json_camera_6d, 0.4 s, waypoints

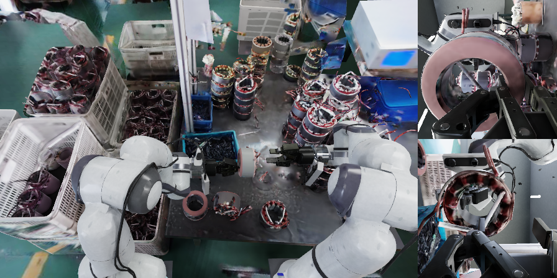R 244 68 987, -100 2 0, -1 -58 -82, 64. L 144 122 1059, 100 -1 0, 1 56 83, 24. Camera 1163, -1 -57 -82
{"right": {"position": [0.244, 0.068, 0.987], "rotation": [0.017, 0.817, -0.577, -0.007, -0.577, -0.817], "gripper": 0.064}, "left": {"position": [0.144, 0.122, 1.059], "rotation": [0.010, 0.831, -0.556, 0.008, 0.556, 0.831], "gripper": 0.024}}

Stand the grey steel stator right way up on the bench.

{"right": {"position": [0.245, 0.068, 0.983], "rotation": [0.013, 0.817, -0.577, -0.002, -0.577, -0.817], "gripper": 0.063}, "left": {"position": [0.143, 0.125, 1.057], "rotation": [0.012, 0.822, -0.569, 0.005, 0.569, 0.822], "gripper": 0.000}}
